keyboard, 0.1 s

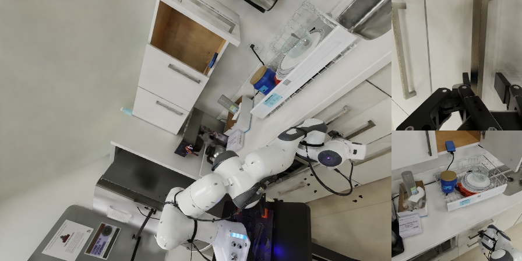R 62 839 750, 31 70 65, 31 -72 63, 37. Camera 574, -31 16 94, 46 89 0

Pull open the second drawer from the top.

> x1
